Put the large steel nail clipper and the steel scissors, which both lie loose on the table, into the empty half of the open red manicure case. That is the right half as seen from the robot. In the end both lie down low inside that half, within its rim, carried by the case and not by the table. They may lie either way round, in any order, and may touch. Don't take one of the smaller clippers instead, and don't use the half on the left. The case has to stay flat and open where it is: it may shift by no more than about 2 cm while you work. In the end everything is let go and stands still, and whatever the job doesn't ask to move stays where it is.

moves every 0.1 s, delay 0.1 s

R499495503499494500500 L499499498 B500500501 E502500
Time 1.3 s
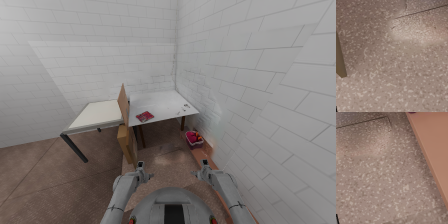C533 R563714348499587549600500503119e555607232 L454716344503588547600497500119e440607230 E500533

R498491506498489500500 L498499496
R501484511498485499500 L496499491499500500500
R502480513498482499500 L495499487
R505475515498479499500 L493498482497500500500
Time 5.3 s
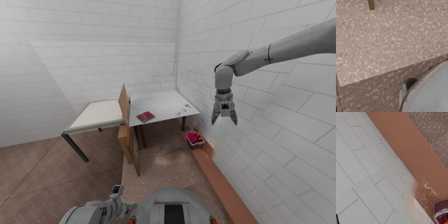C533 R590601369534594505411530534119e607496300 L433706295503596528600497501119e427593199 E500533

B521494514
B521493514
B521494514
B521493514
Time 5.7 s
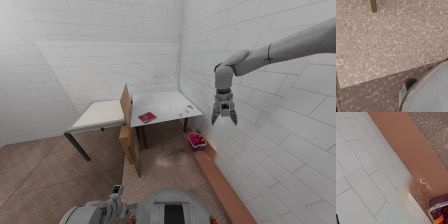C534 R592604368534594505411530534119e608499299 L434709295503596528600497500119e427596198 E500533

B521493514
B521493514
B521493514
B521494514
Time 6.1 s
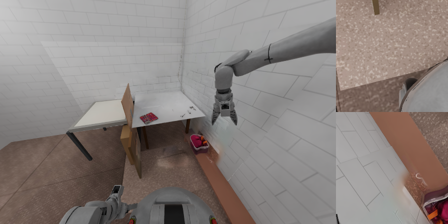C534 R593601365534594506411530533119e610496296 L437706290503596528600497501119e430593194 E500533

B521494514
B520494514
B520494515
B520493515
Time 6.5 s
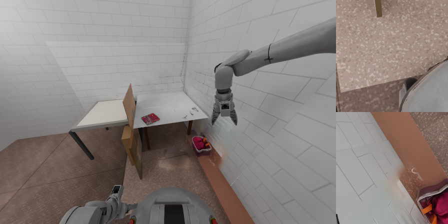C533 R592598368534594505411530534119e608493299 L435703295503596528600497500119e427589199 E500533

B521493515
B521493514
B521493514
B521493514
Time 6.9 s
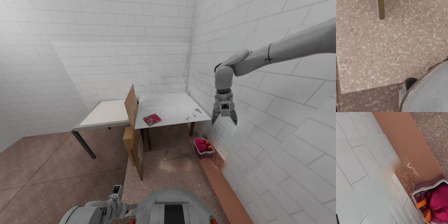C533 R590602366534594505411530534119e607496297 L433706292503596528600497500119e426593196 E500533

B521493514
B521494514
B521494514
B521494514
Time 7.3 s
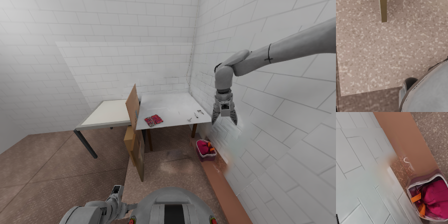C534 R594605368534594505411530534119e610500299 L436710295503596528600497500119e429597198 E500533

B520493514
B520493514
B520493514
B521493514
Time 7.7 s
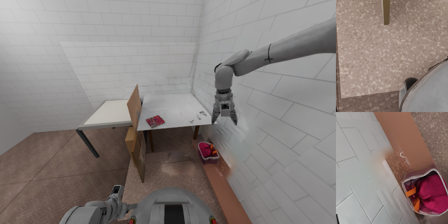C533 R591602369534594505411530534119e608497300 L434707295503596528600497500119e427593199 E500533

B521493514
B521493514
B521493514
B520493515
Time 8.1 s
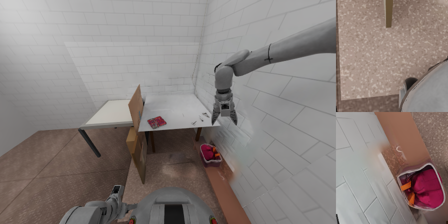C533 R589604369534594506411530533119e605499300 L432709294503596528600497501119e426595197 E500533

B520493515
B520494515
B521494514
B521494514
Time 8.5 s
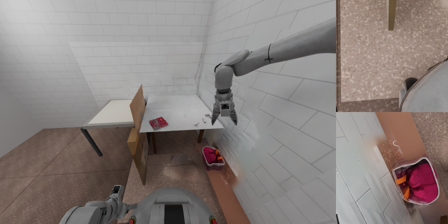C533 R594600371534594506411530533119e611494303 L437704297503596528600497501119e431591200 E500533

B521493514
B521493514
B521493514
B520493514
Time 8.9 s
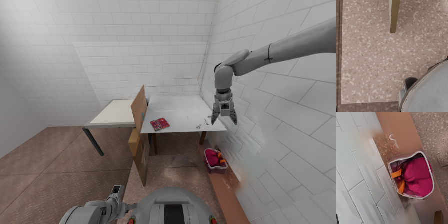C533 R592603368534594506410530533119e609498300 L436708293503596528600497502119e430594196 E500533

B520493514
B520494514
B520494514
B521494514
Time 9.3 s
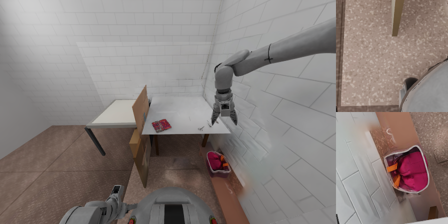C533 R591602368534594506411530533119e608497300 L435707294503596528600497501119e428594197 E500533

B521494514
B521494514
B521494514
B521495514
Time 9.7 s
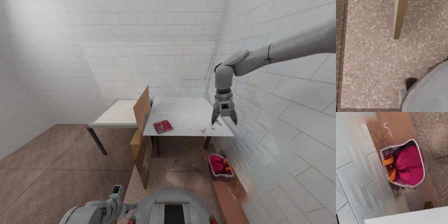C533 R593604366534594506411530533119e609499297 L436709291503596528600496501119e430595194 E500533

B521495514
B521495514
B521495514
B521496514
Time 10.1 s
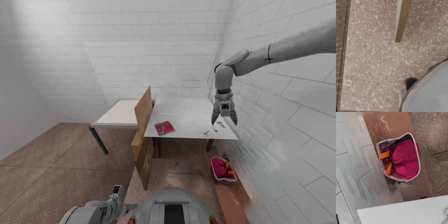C534 R592602366534594506411530533119e609497297 L436707291503596528600496501119e430594195 E500533

B521496514
B521496514
B522496515
B522496515
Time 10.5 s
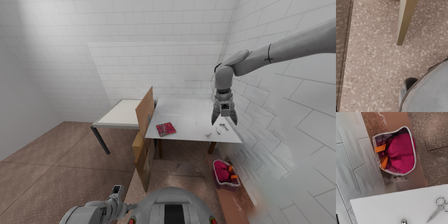C533 R591602368534594506411530533119e608497299 L434707294503596528600496501119e428593197 E500533

B522496514
B522495514
B521495514
B521495514
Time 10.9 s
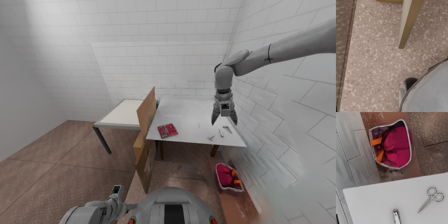C533 R592601369534594506411530533119e608496300 L435706294503596528600496501119e428592198 E500533

B521496515
B521496514
B521496514
B521496514
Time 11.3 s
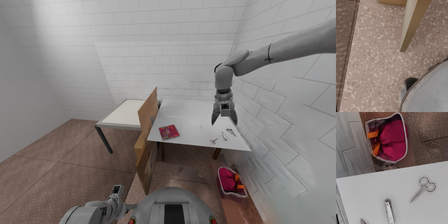C533 R594605367534594506411530533119e611500298 L438710292503596528600496501119e432596195 E500533

B522496514
B522495515
B522495514
B522495514
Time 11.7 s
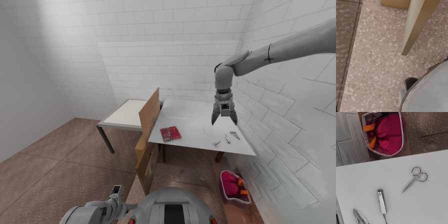C533 R589603369534594506410530533119e606498301 L433708294503596528600496501119e427595197 E500533

B521495514
B521496514
B521496515
B521496515
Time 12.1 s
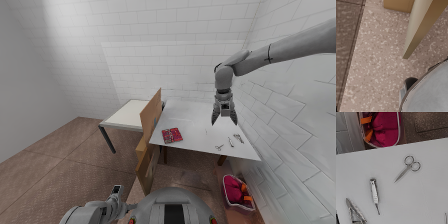C533 R592602368534594506411530533119e609497299 L436707293503596528600496501119e429594197 E500533

B522496515
B522495514
B522495514
B522495514
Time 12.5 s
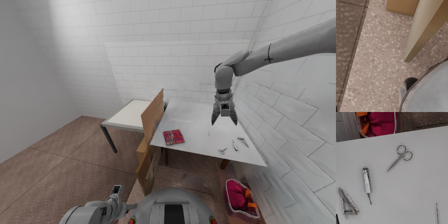C534 R593602368534594505411530534119e609496299 L436706294503596528600496500119e429593198 E500533

B521495514
B521495514
B521496514
B521496514
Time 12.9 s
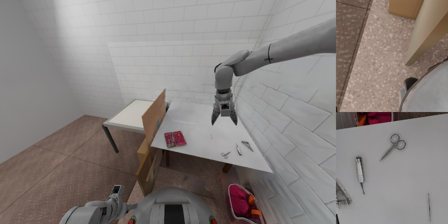C534 R593601370534594505411530534119e610496301 L436706296503596528600496500119e430593199 E500533

B522496514
B522495514
B522495514
B522495514
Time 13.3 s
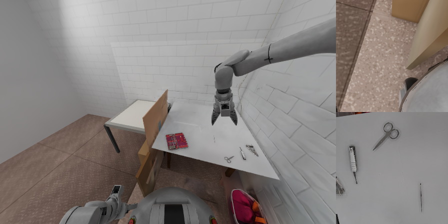C533 R592601369534594505411530534119e608496300 L434706295503596528600496500119e427592199 E500533

B521495514
B521495514
B516497510
B512498506
